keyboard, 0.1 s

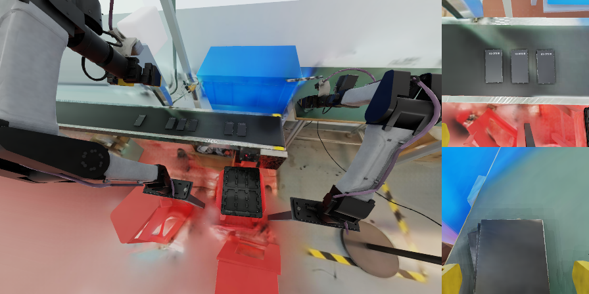R 477 526 601, -11 62 78, 99 0 14, 72. L -286 233 409, 5 86 50, 99 2 -13, 94. Camera 546, -7 86 51, 100 8 0

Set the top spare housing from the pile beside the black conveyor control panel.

R> x1
